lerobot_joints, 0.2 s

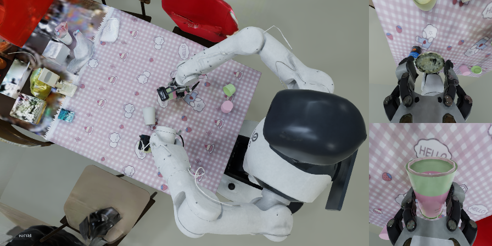R joints 9 -65 -39 -70 10 -5 38, 525 -150 58, 21 21 -95, 74 -67 2, 74. L joints -42 -77 57 -91 -87 37 -35, 430 135 207, 0 0 -100, 21 -98 0, 68. Camera 328 175 1388, 6 -14 -99, -92 -38 -1
{"right_j1.pos": 9.0, "right_j2.pos": -64.9, "right_j3.pos": -39.3, "right_j4.pos": -69.6, "right_j5.pos": 10.0, "right_j6.pos": -4.8, "right_j7.pos": 37.9, "right_grip.pos": 62, "left_j1.pos": -42.5, "left_j2.pos": -77.0, "left_j3.pos": 56.7, "left_j4.pos": -90.8, "left_j5.pos": -87.5, "left_j6.pos": 37.2, "left_j7.pos": -34.8, "left_grip.pos": 56}

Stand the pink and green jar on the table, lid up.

{"right_j1.pos": 7.4, "right_j2.pos": -58.7, "right_j3.pos": -34.6, "right_j4.pos": -81.1, "right_j5.pos": 6.6, "right_j6.pos": 5.0, "right_j7.pos": 30.4, "right_grip.pos": 28, "left_j1.pos": -42.5, "left_j2.pos": -77.0, "left_j3.pos": 56.7, "left_j4.pos": -90.8, "left_j5.pos": -87.5, "left_j6.pos": 37.2, "left_j7.pos": -34.7, "left_grip.pos": 23}
